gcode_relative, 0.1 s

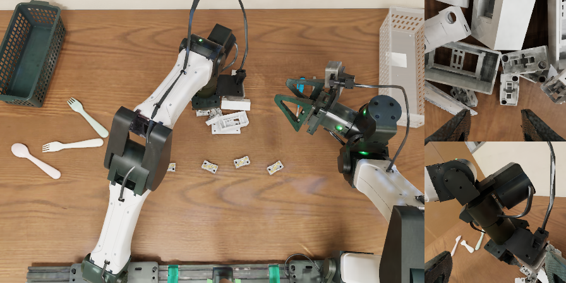R 364 -126 243, 52 85 -1, 74 -46 -49, 72. L 434 46 57, 8 3 -100, -99 -11 -9, 40. Camera 26 34 899, 33 -1 -94, -1 -100 1

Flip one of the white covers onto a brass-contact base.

T1 G91 G1 X0.0 Y0.0 Z0.0 A0.0 B0.0 C0.0 S72.2
T2 G91 G1 X-0.3 Y3.0 Z-5.9 A-1.6 B0.1 C-0.2 S39.1
